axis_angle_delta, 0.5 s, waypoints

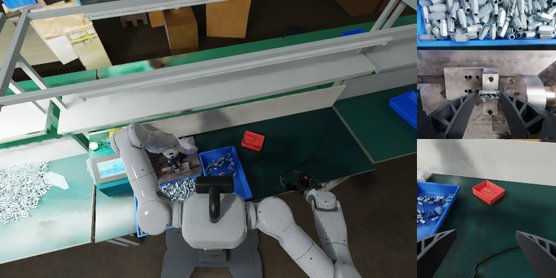R 262 -407 221, 76 33 -56, 39 -92 -1, 80. L 376 228 108, 0 0 -100, -27 96 0, 41. Camera -166 8 1314, 52 2 -85, 1 -100 -1

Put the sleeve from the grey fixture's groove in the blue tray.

left position: -0.1 0.2 -0.8; rotation: -0.05 0.47 -0.88 0.4; gripper: 0.0
